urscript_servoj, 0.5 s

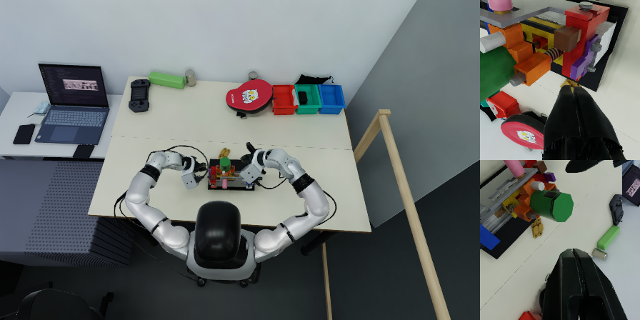R joints -93 -75 66 -4 20 -18 60, 307 -54 279, 34 62 -71, 34 63 70, 0. L joints -88 67 -86 18 15 -56 -32, 325 98 152, 23 -54 -81, -7 82 -57, 0. Camera -155 -40 1126, 48 0 -88, 3 -100 2
servoj([-1.6160, -1.3049, 1.1504, -0.0768, 0.3537, -0.3165, 1.0533]) # right
rq_move(255) # right
servoj([-1.5399, 1.1683, -1.5033, 0.3125, 0.2682, -0.9797, -0.5531]) # left
rq_move(255) # left

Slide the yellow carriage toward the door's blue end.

servoj([-1.6123, -1.3049, 1.1514, -0.0717, 0.3563, -0.3212, 1.0576]) # right
servoj([-1.4771, 1.0801, -1.5090, 0.4393, 0.1638, -0.9833, -0.4995]) # left
